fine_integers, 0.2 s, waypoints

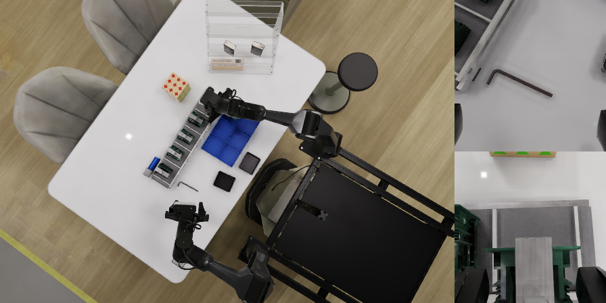R 519 -146 129, 51 2 -86, 2 -100 -1, 50. L 365 248 179, 33 -41 -85, -88 -47 -12, 79. Camera 326 31 1187, 3 -4 -100, -83 -56 0
51905,-14623,12936,-30178,-293,-8296,5017,36513,24782,17945,24231,-15087,7748,7921

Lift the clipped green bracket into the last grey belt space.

54874,-15187,11979,-30053,-652,-8568,3460,36545,24854,17985,24210,-15129,7762,8004
